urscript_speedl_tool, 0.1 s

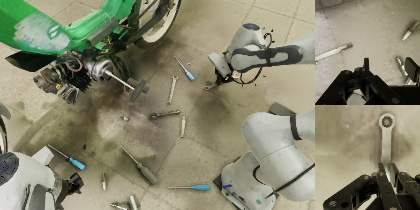R 328 876 698, -15 99 -6, -44 -1 90, 14. L -276 708 99, 0 100 0, 70 0 72, 59. Camera 904, 0 85 53, 100 0 0

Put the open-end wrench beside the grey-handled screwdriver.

speedl(in_tool([0.053, -0.020, -0.135, 0.03, 0.00, -0.23]), a=5) # right
rq_move(255) # right
speedl(in_tool([0.000, 0.000, 0.000, 0.00, 0.00, 0.00]), a=5) # left
rq_move(85) # left
